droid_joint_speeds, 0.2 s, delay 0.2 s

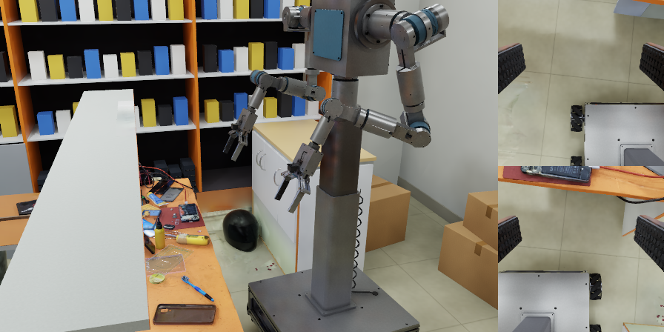R joints 92 -96 -96 -104 -8 79 4, 397 -228 209, 47 -1 -88, 0 -100 1, 93. L joints -69 -94 124 -125 27 83 -25, 394 303 208, 47 -1 -88, 1 -100 1, 92. Torso joints 302. Base. Camera 1013 1572 863, -34 -87 -34, -93 37 0

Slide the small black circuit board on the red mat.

[0.00, 0.00, 0.00, 0.00, 0.00, 0.00, 0.00, 0.01, 0.00, 0.00, 0.00, 0.00, 0.00, 0.00, 0.00, 0.01, 0.000, 0.049, 0.013, 0.00]
